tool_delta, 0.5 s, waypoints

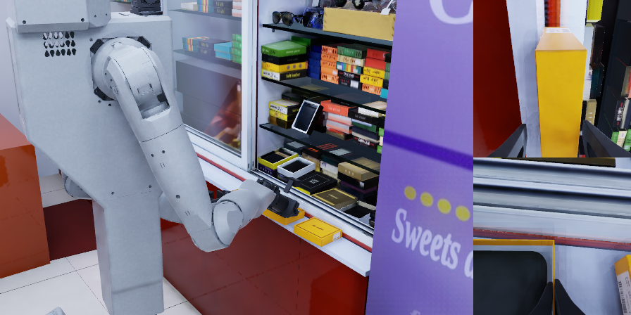R 211 851 1747, 60 62 50, 64 0 -77, 2. L 16 873 1910, 83 0 56, 1 -100 0, 43. Base. Camera 883, 0 34 94, 100 0 0

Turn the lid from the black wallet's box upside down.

R500500500500500500498 L500496464501500500501 B500500500
